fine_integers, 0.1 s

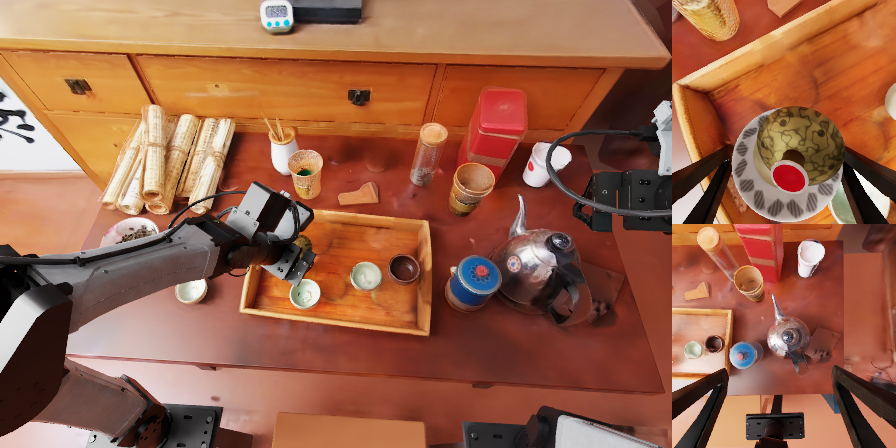R 268 -349 312, 47 0 -88, -1 -100 -1, 98. L 318 117 59, 42 -25 -87, -53 -85 -1, 97. Camera -17 -1 709, 53 4 -85, 5 -100 -1
26838,-34940,31181,-30449,126,-7549,9820,31777,11705,5900,28079,-8012,7298,9694

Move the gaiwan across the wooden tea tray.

26846,-34938,31200,-30447,114,-7561,9820,31893,11543,6004,28023,-7989,7320,9820
